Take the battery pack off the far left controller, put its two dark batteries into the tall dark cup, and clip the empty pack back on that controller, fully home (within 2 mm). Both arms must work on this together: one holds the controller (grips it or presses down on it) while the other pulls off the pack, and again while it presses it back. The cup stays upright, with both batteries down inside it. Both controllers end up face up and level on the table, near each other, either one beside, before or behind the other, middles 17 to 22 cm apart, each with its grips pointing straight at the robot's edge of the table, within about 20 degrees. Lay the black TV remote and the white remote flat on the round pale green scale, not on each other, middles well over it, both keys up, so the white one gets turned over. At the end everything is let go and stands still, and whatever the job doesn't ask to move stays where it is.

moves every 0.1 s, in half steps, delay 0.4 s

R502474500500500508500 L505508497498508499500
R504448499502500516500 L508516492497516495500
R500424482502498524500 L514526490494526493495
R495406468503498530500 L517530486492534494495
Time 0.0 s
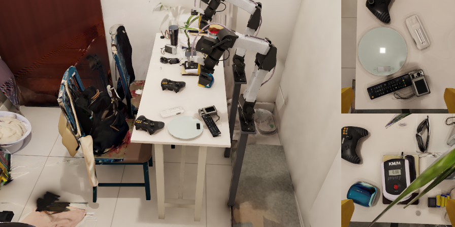C540 R539728718453588501506502600094 L529730583458590503506499600094

R498418464502498524500 L516528490492534494500
R493444446500496516500 L515522492493534496500
R488470431500498508500 L515520494493536497500
R482486422501498504500 L517524492495536495500
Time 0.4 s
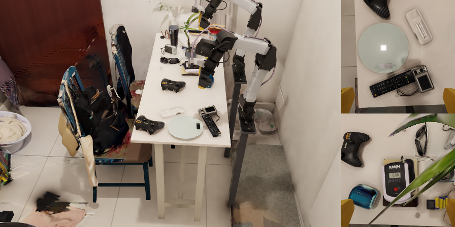C540 R539721717447585502505501600094 L531735581463593504514501599090

R484486450501504504500 L513516495496530499500
R481488455503508505500 L511514495496530499493
R477486446504506507500 L513518495496530499493
R473486428502502508500 L515522492495532497500
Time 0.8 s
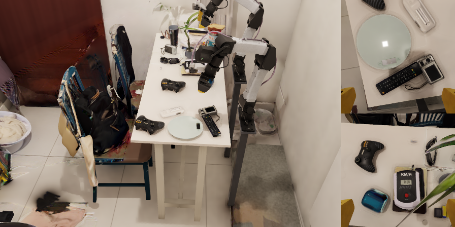C540 R537717704444583497497502600094 L534740578468595506529504596090

R476484452502506508500 L511516495496528499500
R475490455502506508500 L511514495496528499500
R471494447500504508500 L513518493495530497500
R467500432500500508500 L514522490495532497500
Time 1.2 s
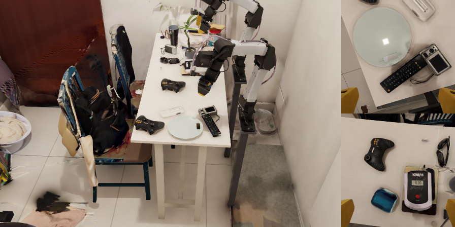C540 R534718693446584496494501600094 L536744576473596507541505591083

R476498450499502506500 L511516493495526497500
R476504452501502506495 L510518491495528497493
R473510447501500506495 L512522489495530495493
R468522434501496504500 L515528486494532493500
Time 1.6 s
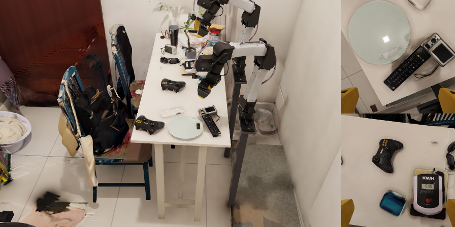C540 R531721682447585495492501600094 L538747575477597508553506585083

R476520452 L512522489495526495500
R479528454502498501500 L511524487493526496500
R476534450502496501500 L510526483492528494500
R473546439504494499500 L511530479490532494500
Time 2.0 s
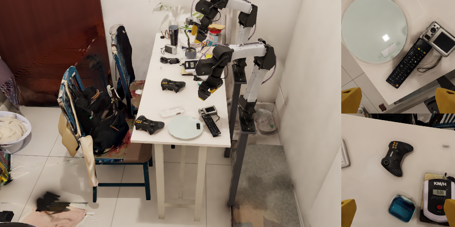C540 R527724672447584494489501599089 L541751574481598509563506577076

R479540454503496497500 L506522482491526496500
R479538454504496499494 L508524482493526496493
R477536448502496501494 L508526482491528496493
R475546436504494499500 L511532479490530494500
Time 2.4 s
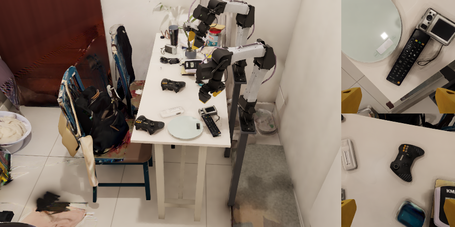C540 R523730664447585491486501599089 L543755572486599509573504568076

R481540453503496497500 L508524482493526496500
R481540453503496497500 L508522482493526496500
R477538446502494500500 L509526479490528494500
R474546432502492500500 L511530479490532492500
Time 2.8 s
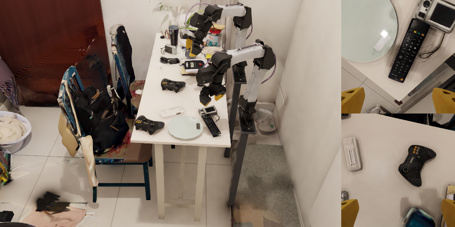C540 R520737655449586490482501598084 L545759571490599507581504558070

R479534447502494500500 L510524481492526494500
R479528445500494502493 L508528482492526494493
R473520439497492505493 L509534479492526494493
R468528425497490505500 L513540478492528494500
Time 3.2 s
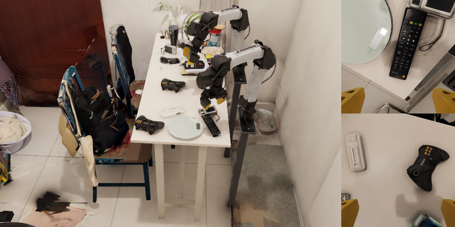C540 R516745647453587490478500598084 L547763569495600505588502547070

R476518440499492502500 L510530481492524494500
R478518440497492503500 L507536486495518495500
R474516432495490503500 L502546489496512499500
R469524421495488503500 L504558491497510497500
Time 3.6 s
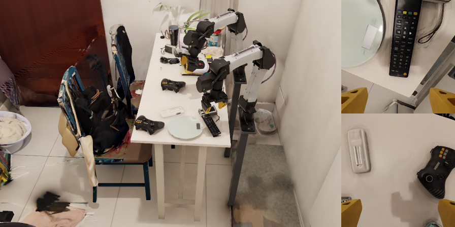C540 R513754639455589489475499597077 L549768567498600502593501536063

R476520434497490503500 L504544493497506497500
R478520433497490503493 L503536493
R475518428497488503493 L501532494
R469524419495486503500 L501536496
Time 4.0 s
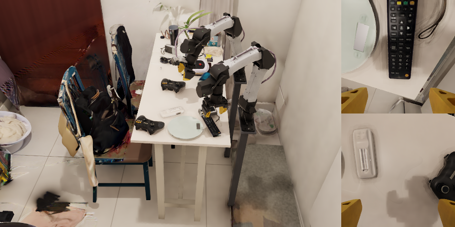C540 R509760630457589488471499596077 L550775565500600500596500529063

R479522435496488501500 L501528496
R481528439498488500500 L501516496
R480528431499488502500 L499506496
R478536425498486500500 L497504495
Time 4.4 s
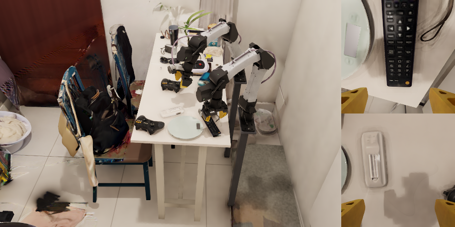C540 R505767621458590486468500595071 L550781565500600499596500529063

R489530445500488500500 L497504495
R495534462500490500500 L497504495
R498528474500492502500 L499502496
R496528474500492502500
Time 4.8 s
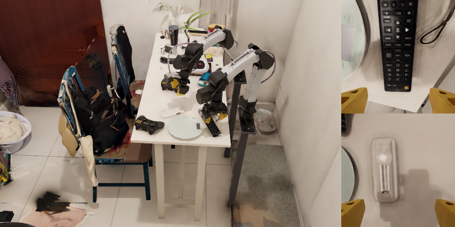C540 R501774612460590484464501593071 L550782565501600500596499528063

R498538476502492500500
R501536479502492500500
R502528481500494500500
R505522485500494500500
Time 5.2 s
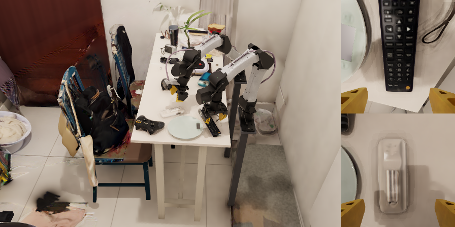C540 R500779609461591484463501593071 L550783565501600499596499528063

R507526488502494500500
R507530488504494499500
R508530490504494499500
R507528488504494499500
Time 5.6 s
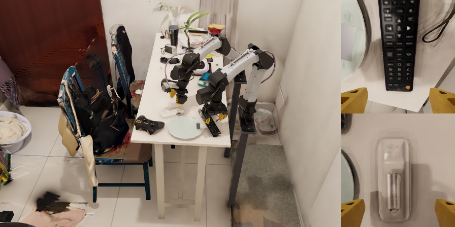C540 R499784608462591484462501593071 L550783565501600499596499528063

R508528490504494499500
R507524488504494499500
R508520490502494500500
R508516490502494500500
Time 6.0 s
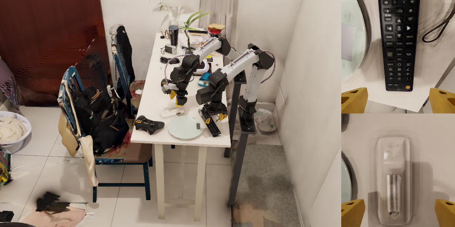C540 R500786608462591484462501593071 L550783565501600499596499528063

R508512490502494500500
R505506488502494501500
R505506488502494501500
R505506488
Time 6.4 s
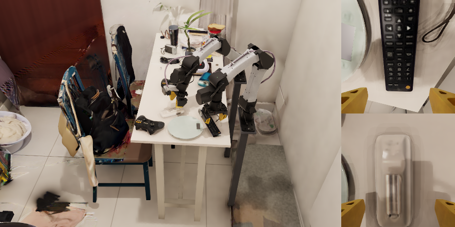C540 R500788608463592484462501593071 L550783565501600499596499528063

R503506493
R497502497
R496500501
R496498501
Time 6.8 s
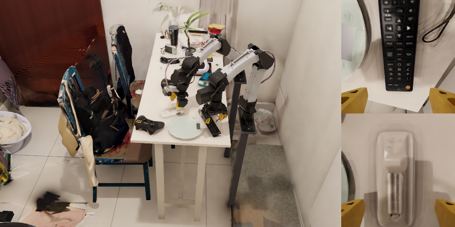C540 R501789607463592484460500592071 L550783565501600499596499528063

R496496501
R496496501
R496496501
R496496501
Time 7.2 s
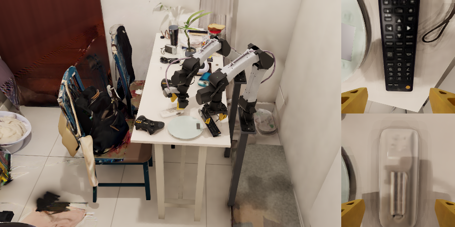C540 R501790607464592484459500591071 L550783565501600499596499528063

R496496501
R496496501
R496496501
R498496500
R498496500
R498496500
hold
R498496499
R498496499
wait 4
R504516501500502498500 L502518500
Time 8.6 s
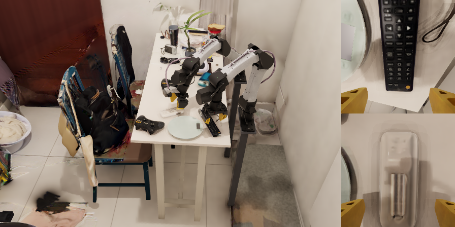C540 R501789606463591484459499591071 L550783565501600499596499528063

R506530499500504498500 L502534500
R508542500 L511550502
R514554507505504495500 L515552505503500495500
R516546508505502495500 L515536505
R514544507505502495500 L514530507
R516546507505502495500 L510528506
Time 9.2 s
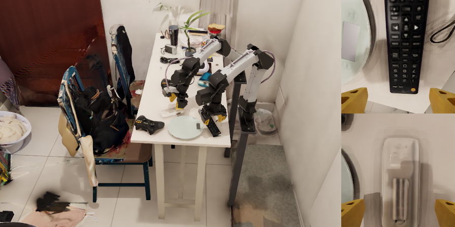C540 R499790605461590482460501592071 L549787564499600498596502528063

R514540505503502495500 L510524506
R516544507504502493500 L510524506
R516544507504502493500 L508522506
R516544507503502495500 L510526506
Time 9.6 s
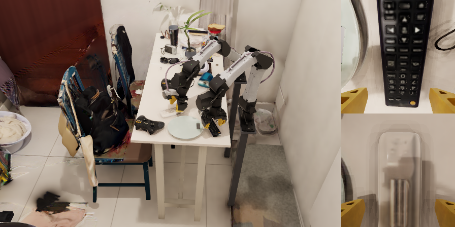C540 R499793606461590483460500592071 L549792564499600498596502529063

R516538507503502495500 L512518507
R518530508504500493500 L510518508
R516520507503500495500 L510520506
R515520505503500495500 L510522506
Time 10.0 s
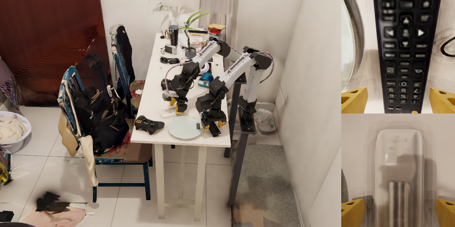C540 R499797605461590483461500592071 L549795564499600498596502529063

R516520507503500495500 L510520508
R515518505503500495500 L510514506
R513514503 L510508506
R508504498 L510506506
